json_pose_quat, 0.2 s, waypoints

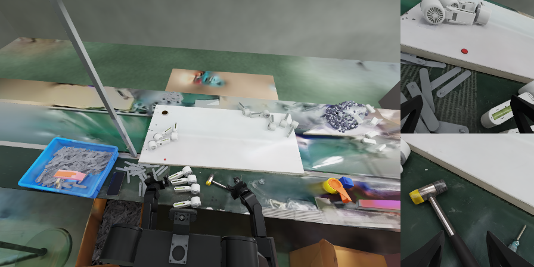R 420 -237 68, 70 44 -56, 56 -83 5, 47. L 438 227 56, 92 -2 -38, 10 -96 28, 99. Camera -66 -61 1167, 62 4 -78, 8 -100 2
{"right": {"position": [0.420, -0.237, 0.068], "rotation": [0.116, -0.840, -0.270, -0.456], "gripper": 0.047}, "left": {"position": [0.438, 0.227, 0.056], "rotation": [0.090, 0.824, 0.119, 0.547], "gripper": 0.099}}

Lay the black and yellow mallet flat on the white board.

{"right": {"position": [0.413, -0.262, 0.055], "rotation": [0.140, -0.830, -0.388, -0.375], "gripper": 0.048}, "left": {"position": [0.438, 0.227, 0.054]}}
